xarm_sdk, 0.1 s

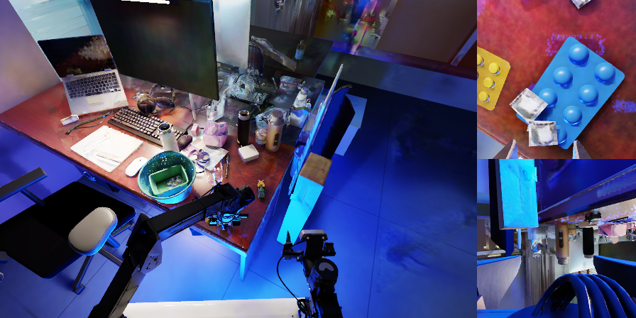R 238 -301 88, 96 1 -27, 0 100 4, 88. L 315 -27 34, 19 16 -97, 5 -99 -15, 36. Camera -58 -69 839, 65 -3 -76, -3 -100 1
right.set_servo_cartesian([238.2, -301.3, 88.1, 172.2, 74.4, 172.4])
right.set_gripper_position(849)
left.set_servo_cartesian([315.5, -26.8, 34.5, -171.2, -11.1, 1.3])
left.set_gripper_position(347)

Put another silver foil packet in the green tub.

right.set_gripper_position(850)
left.set_servo_cartesian([318.2, -25.5, 28.6, -170.7, -11.3, 0.3])
left.set_gripper_position(352)
